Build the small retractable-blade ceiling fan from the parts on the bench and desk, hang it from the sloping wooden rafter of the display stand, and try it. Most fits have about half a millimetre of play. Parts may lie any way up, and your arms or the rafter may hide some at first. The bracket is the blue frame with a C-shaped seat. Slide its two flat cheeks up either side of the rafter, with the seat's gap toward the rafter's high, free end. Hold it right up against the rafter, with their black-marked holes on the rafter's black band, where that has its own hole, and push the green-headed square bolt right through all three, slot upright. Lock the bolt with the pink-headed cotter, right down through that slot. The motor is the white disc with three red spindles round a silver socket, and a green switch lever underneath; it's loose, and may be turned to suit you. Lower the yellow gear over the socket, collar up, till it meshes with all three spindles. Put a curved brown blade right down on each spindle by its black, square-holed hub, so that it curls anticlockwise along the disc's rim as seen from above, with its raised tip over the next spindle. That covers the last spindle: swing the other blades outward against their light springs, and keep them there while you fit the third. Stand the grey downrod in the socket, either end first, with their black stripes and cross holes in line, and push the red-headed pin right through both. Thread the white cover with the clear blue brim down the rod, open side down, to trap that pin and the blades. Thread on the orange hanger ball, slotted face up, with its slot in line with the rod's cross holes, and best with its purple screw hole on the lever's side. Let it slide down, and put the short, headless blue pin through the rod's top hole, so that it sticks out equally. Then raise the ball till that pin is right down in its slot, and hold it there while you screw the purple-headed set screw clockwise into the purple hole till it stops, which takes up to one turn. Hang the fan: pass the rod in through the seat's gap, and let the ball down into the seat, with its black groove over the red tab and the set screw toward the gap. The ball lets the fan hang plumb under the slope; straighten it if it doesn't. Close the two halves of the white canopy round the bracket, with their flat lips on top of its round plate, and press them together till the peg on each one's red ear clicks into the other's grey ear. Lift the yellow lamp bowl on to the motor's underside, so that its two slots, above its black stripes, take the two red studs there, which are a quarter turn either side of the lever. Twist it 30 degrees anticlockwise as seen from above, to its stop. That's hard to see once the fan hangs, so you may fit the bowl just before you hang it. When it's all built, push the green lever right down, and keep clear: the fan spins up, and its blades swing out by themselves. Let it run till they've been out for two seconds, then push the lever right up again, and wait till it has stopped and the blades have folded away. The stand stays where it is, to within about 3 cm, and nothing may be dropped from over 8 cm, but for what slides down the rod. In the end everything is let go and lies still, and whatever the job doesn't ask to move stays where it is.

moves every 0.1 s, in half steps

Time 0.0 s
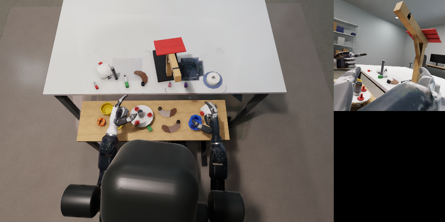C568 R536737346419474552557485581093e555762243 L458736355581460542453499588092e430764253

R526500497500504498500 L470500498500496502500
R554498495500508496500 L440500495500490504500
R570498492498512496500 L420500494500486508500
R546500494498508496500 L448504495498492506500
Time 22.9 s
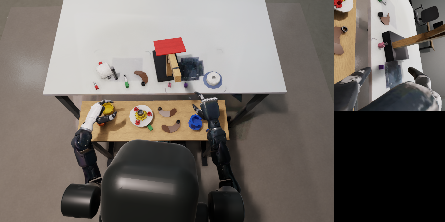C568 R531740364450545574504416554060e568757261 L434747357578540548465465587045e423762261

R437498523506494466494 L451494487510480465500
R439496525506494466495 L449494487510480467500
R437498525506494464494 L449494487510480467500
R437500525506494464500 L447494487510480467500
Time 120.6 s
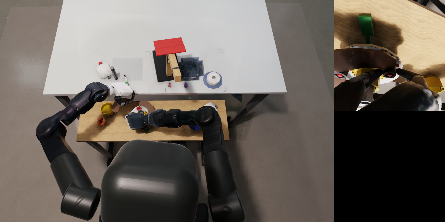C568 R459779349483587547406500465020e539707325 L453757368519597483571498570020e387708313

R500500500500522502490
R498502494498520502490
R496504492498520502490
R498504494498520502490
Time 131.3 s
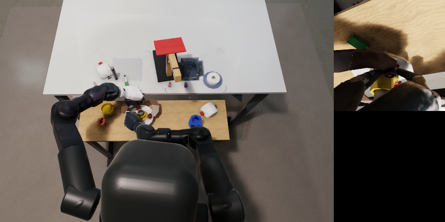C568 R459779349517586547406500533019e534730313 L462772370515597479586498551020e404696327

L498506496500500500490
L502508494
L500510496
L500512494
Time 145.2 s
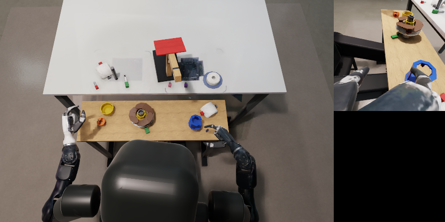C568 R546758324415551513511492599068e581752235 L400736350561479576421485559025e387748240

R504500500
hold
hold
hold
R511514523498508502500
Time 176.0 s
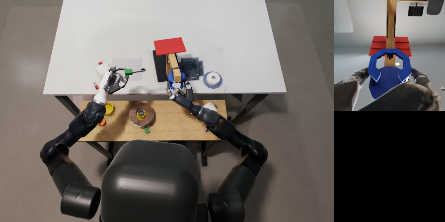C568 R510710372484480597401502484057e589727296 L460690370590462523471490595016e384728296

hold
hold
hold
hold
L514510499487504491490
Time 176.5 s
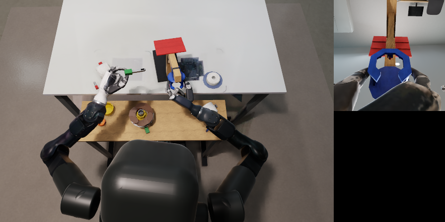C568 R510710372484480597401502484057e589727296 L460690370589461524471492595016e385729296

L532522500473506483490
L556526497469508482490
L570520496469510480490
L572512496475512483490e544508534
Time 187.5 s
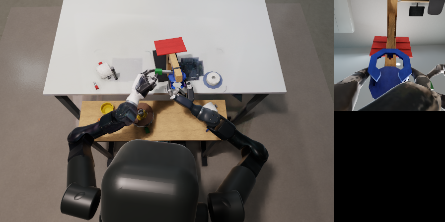C568 R511710372485480597401502485057e590727296 L490696374580452536478533592017e408731312

L518508493498506502490
L518508495498506502490
L518508493498506502490
L518508493498504502490
R496500498 L518508493498504502490
L518508493498506502490
L518508493498506502490
L518508493498506502490
L518508493498506502490
L518508493498506502490
L518508493498506502490
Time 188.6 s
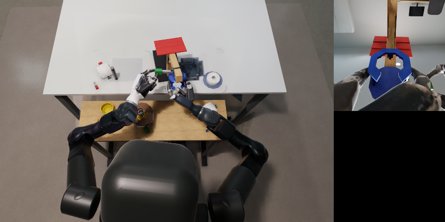C568 R511710372485480597401502485057e589727296 L490696374580452536478533592017e408731312

R496500498500500500518 L518508493498506502490
R496500498500500500518 L518508493498506502490
R496500498500498500514 L518508493498506502490
R500504500498500500505 L514508493
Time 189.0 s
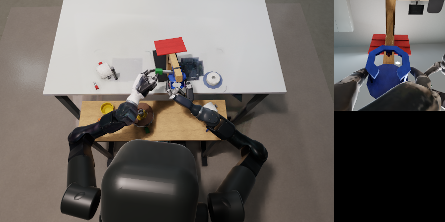C568 R510708371485478596401501485063e589727296 L490696374580452536479533592017e409731312

R502508500 L514508493
R502508500 L514508493
R502508500 L514508493
R502506500 L514508493
R502504500 L514508493
R502504500 L514508493
L514508493
L514508493
L514508493
L514508493
L514508493
L514508493
L514508493
L514508493
L514508493
L514508493
L518506497498502502490
L522506503500500502490
L526506505500498500490
L522506505
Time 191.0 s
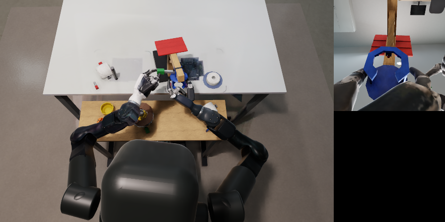C568 R511709372487479597401501487064e589727296 L492696374579451536478532592017e411732312

R492500496 L514506503
R490500495 L510506503
R490502495 L508506504
R490502495 L508506504
R492500494 L508506504
R492502496 L508506504
R492502496 L508506504
R492502494 L508506504
R492502494 L508506504
R492502496 L510506503
R492500496 L508506504
R492502496 L508506504
R492502496 L508506504
R492502494 L512506503
R492500494 L516506501
R492500496 L516506503500498500490
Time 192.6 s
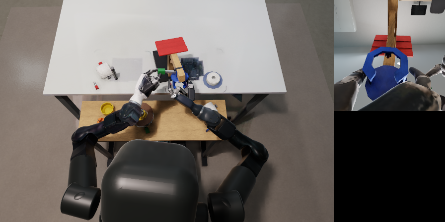C568 R512709372487479597401501487064e590727296 L493696374579450536478532592017e412732312

R492502496 L516508505
R490502495 L514508505
R490502495 L512508505
R488500495 L512508505
R488500495 L510508505
R488502495 L510508505
R488502495 L510510505e514506499
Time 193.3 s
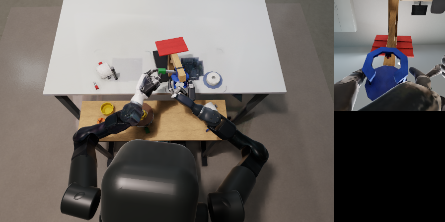C568 R512709373487479597401501487065e590727295 L493696374578449537477532592017e413733312

R488500493 L512510505e514506499
R488500495 L512510505
R488502495 L510508505
R488502493 L510510505
R488500493 L512510503
R488500495 L510510505
R488502495 L510510505
R488500495 L514510503498498502490
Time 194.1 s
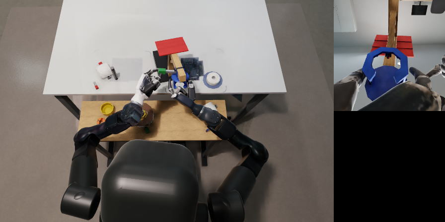C568 R512709373488479597401501487065e590727295 L493696375578449537477531592017e414734312

R488500493 L516510505
R488502493 L520508503498498500490
R488502493 L520508503500500500490
R486500493 L518508503
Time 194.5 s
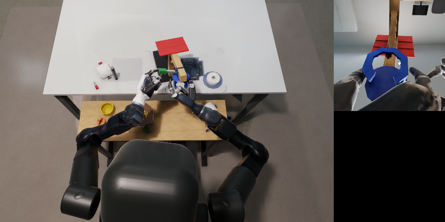C568 R513709373488479597401501488065e590727295 L494696374576447538475531592017e415735312

R484500493500494500500 L516508503
R481500491500494500500 L516508503
R481502491500494500500 L514508503
R481500491500494500500 L514508503
R481500491500494500500 L514508503
R481500491500494500500 L514508503
R481502491500494500500 L514508503
R481502491500494500500 L514508503
R481500491500494500500 L514508503
R481500491500494500500 L514508503
R481500491500494500500 L514508503
R481500491500494500500 L514508503
R481500491500494500500 L518504505500504502490
R481500491500494500500 L524498505
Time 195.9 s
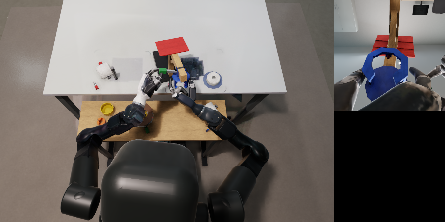C568 R513709373489479597401501489065e590727295 L494696375576447538476531592017e416735312

R481502491500494500500 L522500505
R479502491500494500500 L520500505
R479502489500492500500 L518500503
R477502489498492500500 L518500503
R477502489498492500500 L518502503
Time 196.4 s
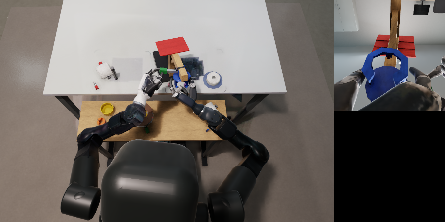C568 R514709373489479597401501489065e590727295 L495696375576447538476531592017e416735312

R477502489498492500500 L518502503
R477502489500492500500 L518502503
R477502487500492498500 L518502503
R477502487500492498500 L516502503
R477502487500492500500 L516502503
R475502487500492500500 L516500503
R475502487500492500500 L516502503
R477502487500492500500 L516502503
R477502487500492500500 L518498503
R475502489498492500500 L520496503
R475502489498492500500 L520496503
R475502487500492500500 L520498503
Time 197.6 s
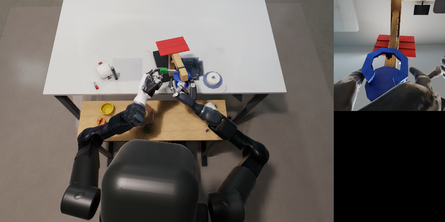C568 R514709374489479597401501489065e590727295 L495696375576447538476531592017e417735312

R475502487500492498500 L518498503
R475502487500492498500 L518498503
R475502487498492500500 L518498503
R475502487498492500500 L518498503
R475504487498492500500 L518498503
R475502487500492500500 L518498503
R475502487500492500500 L518498503
R475502487500492500500 L518498503
R475502487498492500500 L518498501
R475502487498492500500 L518498501
R475504487498492500500 L518498503
R481502487498488500500 L514498501
R489502489498484502500 L508500500
R495502490500482502500 L508500502
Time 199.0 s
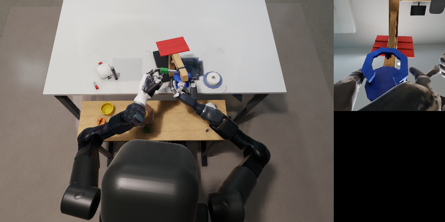C568 R514709373485479597401500485065e591726295 L495696375576447538476531592017e417735312

R500502492500486502500 L508498502
R504502496498490500500 L508498502
R508502498498492500500 L508498502
R512500497500492500500 L508498502
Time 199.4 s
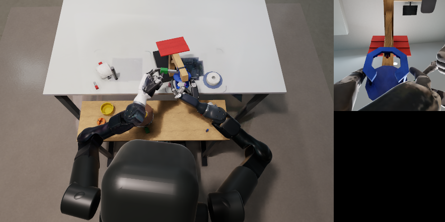C568 R514709372478480595403498477065e592725295 L495696375576447538476531592017e417735312

R516500499500494500500 L508498502e510506497
R514498503 L508498502e510506497
R512496503 L508500502
R510496503 L508500502
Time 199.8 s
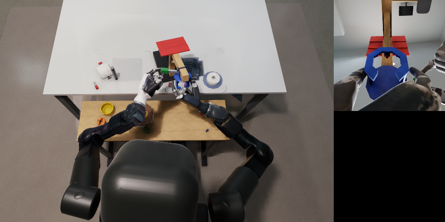C568 R515709372475480595403498474065e593725294 L496696375577448537476531592017e417735312

R510498505 L506500500
R508496506 L506498500
R508496506 L506500502
R508498504 L506500502
R508498504 L506500500
R506496504 L506500500
R504496504 L506498502
L506498502
L506500500
L506500500
R500500500500500500460 L506500502
R500500500500500500460 L504498502
R498500498500498500460 L504498502
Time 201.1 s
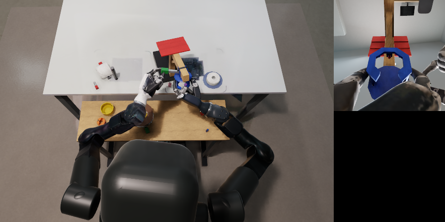C568 R516709372476480595403498476057e594724294 L496696375577448537476531592017e418735312

R498500498500500500460 L504498502
R498500498500500500460 L504498500
L504498500
L504498500
L504498502
L504498502
L504498500
L504498500
L504498502
L504498500
L504498500
L504500502
L504500502
L504498500
L504498500
R498500498 L502502498500492496490
R496500498 L500504494499482490490
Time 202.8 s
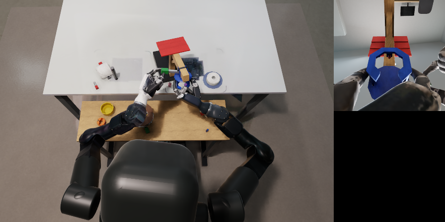C568 R516709372477480595403498476057e594724294 L496696374575447539474531591017e419736311

L501506490497480488490
L503510490495482486490
L504510492495482486490e566546460
Re492514496 L504512492495480488490e576550452
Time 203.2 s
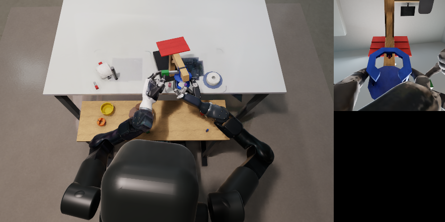C568 R516709372477481595403499476057e594725294 L496697372566442549464533587017e429743307

Re490514497 L504514492493480484490
R496500498 L504514492493482484490
L502512496495490490490
L502508500498496496490e527516477
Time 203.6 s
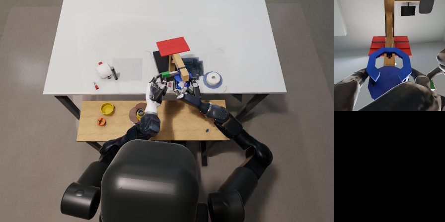C568 R516709372477480595403498476057e593726293 L497698371556439556458537583017e438747301

L500506502e517512481
L498508502
L498506502
L498504502
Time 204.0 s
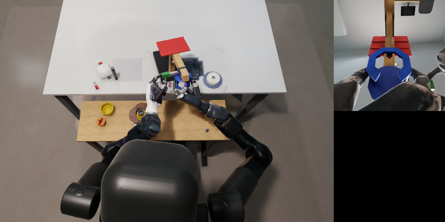C568 R516709372477480595403498476057e593726293 L497698371556439556458538583017e440749299

L498504502
L498504502
hold
R496500500 L504502502
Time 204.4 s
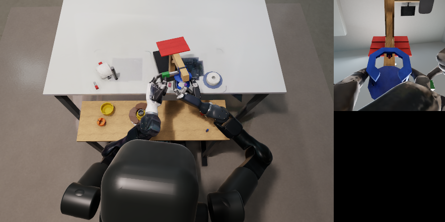C568 R516709372477480595403498476057e593726293 L497698371556439556458537583017e440749299

R494500498 L510502503
R494500498 L514502503e529508484
R494500498 L516504505e533510480
R494500498 L518504503
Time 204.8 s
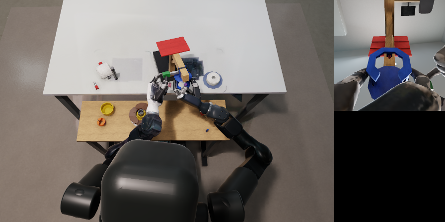C568 R516709372477480595403498476057e593726293 L498697371555438556457537582017e444750297

R496500498 L520498503500502500490
R496500498 L520498503
R494500498 L518500503e516500497
R494500498 L518500503e514500497
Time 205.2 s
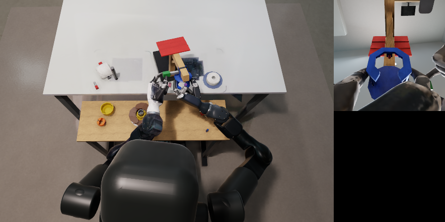C568 R516709372477480595403498476057e593726293 L498697371553437556456537582017e445750296

R494500498 L518502501
R494500498 L516502501
R494500498 L518502501498506502490
R494500498 L516502501498504502490
R494500498 L516502501498504502490
R494500498 L518502501498504502490
R494500498 L516502501498504504490
R494500498 L516502501498504504490
R494500498 L518502501498504502490
R494500498 L516502501
R494500498 L516502501
R494500498 L516504501498504504490
R494500498 L516506501498504504490
R494500498 L516508501
R494500498 L516508501
R494500498 L516508501
R494500498 L516508501
R494500498 L516508501
R494500498 L516508501
R494500498 L516508501
R494500498 L516508501
R494500498 L516508501
R494500498 L516508501
R494500498 L516508501
R494500498 L516508501
R494500498 L516508501
R494500498 L516508501
R494500498 L516508499
R496500498 L510504499
L504502500
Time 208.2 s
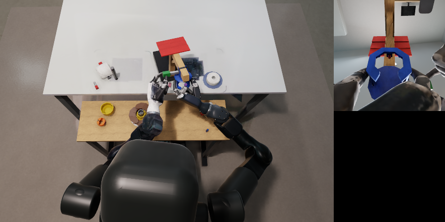C568 R516709372477480595403498476057e593726293 L498697372554437556457537582017e446750295

R498500500 L502502500
hold
hold
L504502500
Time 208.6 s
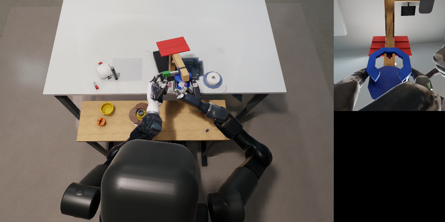C568 R516709372477480595403498476057e593726293 L498697372555438556457537582017e446750296

L504502500
L504502500
hold
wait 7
L504500500500502500518
